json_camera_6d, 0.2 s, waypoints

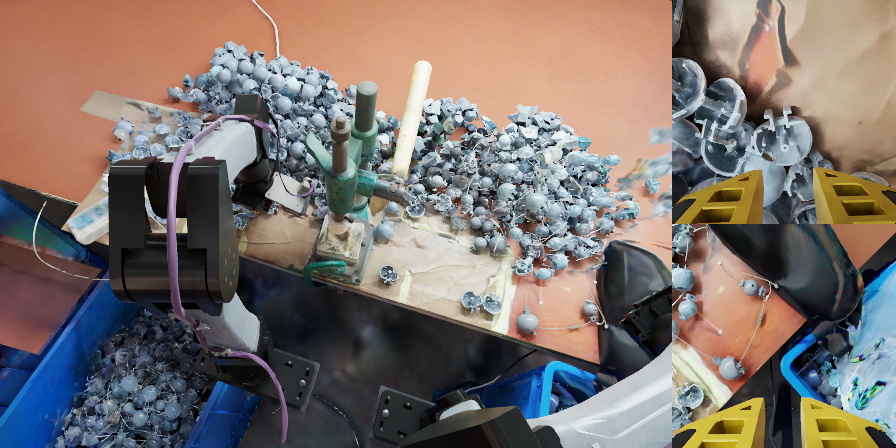R 408 148 481, 36 26 89, 45 79 -42, 13. L -143 -51 754, -1 31 95, -31 90 -30, 21. Camera 702, 0 -47 -88
{"right": {"position": [0.408, 0.148, 0.481], "rotation": [0.814, -0.557, -0.166, 0.455, 0.788, -0.416], "gripper": 0.013}, "left": {"position": [-0.143, -0.051, 0.754], "rotation": [0.950, 0.300, -0.086, -0.312, 0.901, -0.301], "gripper": 0.021}}

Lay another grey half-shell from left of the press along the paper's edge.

{"right": {"position": [0.408, 0.148, 0.481], "rotation": [0.813, -0.558, -0.164, 0.457, 0.787, -0.416], "gripper": 0.013}, "left": {"position": [-0.142, -0.051, 0.757], "rotation": [0.950, 0.301, -0.088, -0.314, 0.902, -0.298], "gripper": 0.020}}
